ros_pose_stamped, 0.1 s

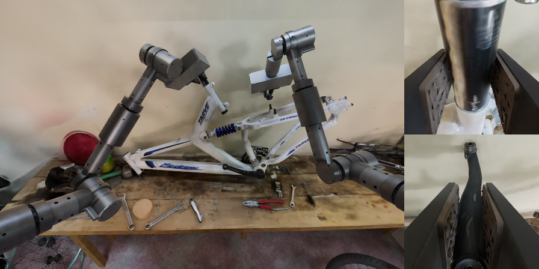R 803 -286 410, 63 -26 -73, -8 -96 27, 14. L 780 4 489, 78 -43 -45, -8 -79 61, 27. Base. Head 0 35. Camera 77 -1 719, 81 0 -59, 0 -100 -1
right_pose: {position: {x: 0.8030, y: -0.2864, z: 0.4104}, orientation: {x: 0.930, y: 0.011, z: 0.339, w: 0.143}}
right_gripper: {position: 0.0145}
left_pose: {position: {x: 0.7799, y: 0.0044, z: 0.4886}, orientation: {x: 0.846, y: 0.108, z: 0.423, w: 0.306}}
left_gripper: {position: 0.0265}
base: {forward: 0.0000, left: 0.0000, turn_left: 0.000}
head: {pan: 0.000, tilt: 0.618}

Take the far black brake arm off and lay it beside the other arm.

right_pose: {position: {x: 0.8002, y: -0.2873, z: 0.4149}, orientation: {x: 0.928, y: 0.013, z: 0.343, w: 0.143}}
right_gripper: {position: 0.0000}
left_pose: {position: {x: 0.7814, y: 0.0042, z: 0.4883}, orientation: {x: 0.846, y: 0.108, z: 0.423, w: 0.306}}
left_gripper: {position: 0.0000}
head: {pan: 0.000, tilt: 0.617}
